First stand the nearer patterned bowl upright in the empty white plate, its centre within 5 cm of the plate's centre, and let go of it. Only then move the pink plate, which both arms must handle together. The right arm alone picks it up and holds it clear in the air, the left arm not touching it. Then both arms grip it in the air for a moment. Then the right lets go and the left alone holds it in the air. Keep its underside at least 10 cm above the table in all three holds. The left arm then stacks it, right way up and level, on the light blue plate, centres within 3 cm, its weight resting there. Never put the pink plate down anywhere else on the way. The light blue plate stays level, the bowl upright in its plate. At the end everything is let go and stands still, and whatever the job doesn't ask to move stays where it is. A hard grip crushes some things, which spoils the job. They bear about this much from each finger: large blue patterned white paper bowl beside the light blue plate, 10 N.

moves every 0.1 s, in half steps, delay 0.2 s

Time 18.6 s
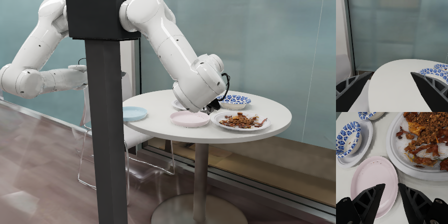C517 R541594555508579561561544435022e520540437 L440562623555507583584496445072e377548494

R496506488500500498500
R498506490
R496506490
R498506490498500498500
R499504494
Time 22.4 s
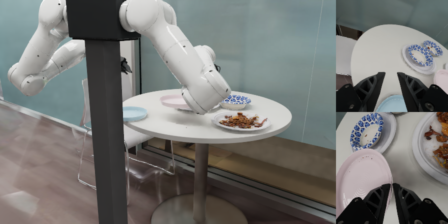C517 R529587569499580560572543445003e527546450 L452564623559562552579472445021e361553537

R451476548500482500498 L510500488479506507500e478464576
R470484529500490500498 L506500497489504506500
R470484531502488500498 L505500495488502504500
R460482541500484500498e524496553 L510502484481504505500e471446563
R451476548500482500498e530492564 L508500485481504507500e465426574
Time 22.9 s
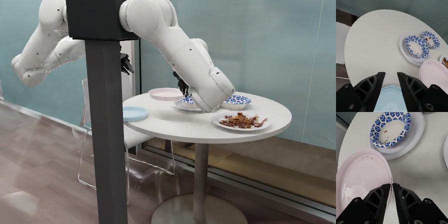C517 R518582580490579560579543456003e533548464 L454564620557573538578467446021e357547553

R474486528500488498498 L499504494489502508500
R475488524502490500498 L503502491488504504500
R474490526500490500498 L506502487485504504500e486448543
R472488527500490500498e518488538 L505500491489502506500e484442543
R479488523500492500498e523480531 L501502492491502505500
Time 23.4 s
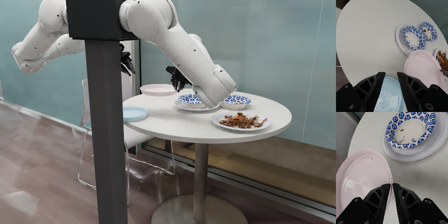C517 R509578588483579558584543466003e536548475 L457564616555580524577462449021e352536565

R484492517500494498498 L503502491490502504500
R488494514500494500498 L501500496492502501500
R491498507 Le492470513
R495496507e517482507 L502502498496500503500e493466517
R491496507500498500498e520478509 L501502496495500505500
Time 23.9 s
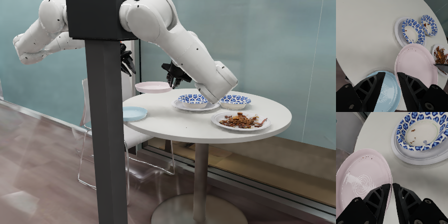C517 R504575593479579557586543472003e539546483 L457564614554583516577459451021e351528572

R493496509502496498498 L503500491492502503500
R489496510500496500498 L503500493492502501500
R489496510 L501502494492502501500
R497498505e509488507 Le500484510
R498500500e510488500 Le497486509
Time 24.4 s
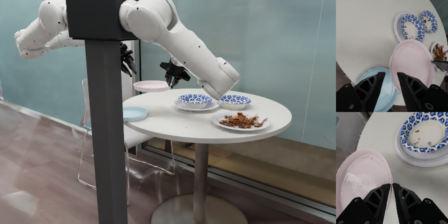C517 R502574595478579557587543474003e541544485 L458564612552585510577458453021e351524575

hold
hold
hold
L507518505504498497500
L511534506505498495500
L508526497
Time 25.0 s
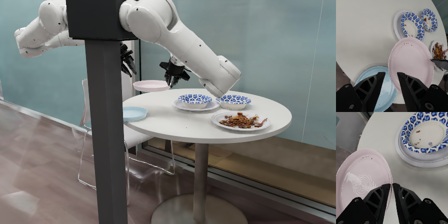C517 R502574596478579556587543474003e542543486 L458565612552585510577458453021e351523576

L508522499500500498500
L512522502e502502500
L512526498500500498500e500496502
L507520503
L504516499
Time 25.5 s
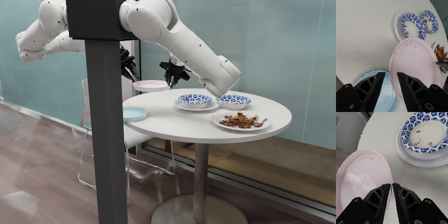C517 R501574596478579556587543474003e542543486 L461572613555583512576456452021e352527574

L508512499
L508512499
L508512501e503498504
L508512501e501496506
L504508501
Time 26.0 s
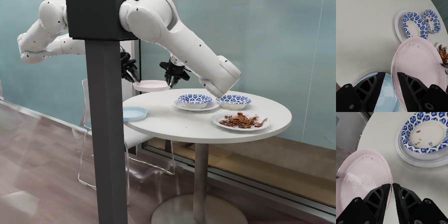C517 R501574596478579557587543474003e542543486 L463575613555583512576456452021e353528574

L502502500500500498479
L502500500502500498479
L498502500500500500492
hold
hold
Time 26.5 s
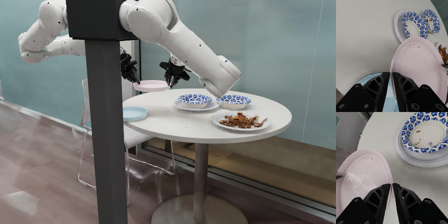C517 R501574596478579556587543474003e542543486 L464576613556582512576456452003e353527575

hold
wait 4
R502500500500498500524
R502500500500498500524
R502502500500500500517
hold
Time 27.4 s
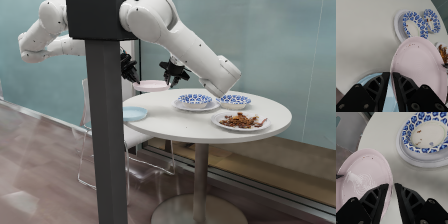C517 R501574596477579557587543475016e542542486 L464576613555582512576456452003e353527575

hold
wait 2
R510480484
R518460471
R537448468502500498524
R554448467502500498524
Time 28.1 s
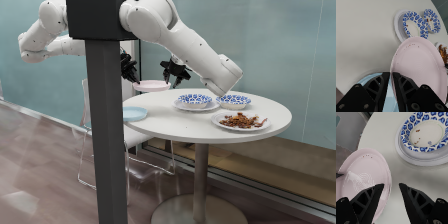C517 R503572593477580556586543475026e544541484 L464576613555582512576456452003e353527575

R536468482502500498513e524460472
R510488496e511480490
R496498499
hold
hold
